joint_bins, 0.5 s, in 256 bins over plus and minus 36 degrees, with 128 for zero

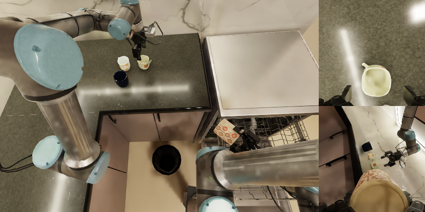R joints 4 -63 138 -80 -48 -63, 327 -329 918, 47 88 -6, 38 -14 91, 80. L joints -96 -113 -96 -61 90 -92, 618 206 967, 0 0 -100, -100 -9 0, 88. Camera 33 -155 1662, 40 21 -89, 33 -94 -7

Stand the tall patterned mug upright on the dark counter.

139 126 131 199 155 145 114 128 128 128 128 128 128 255
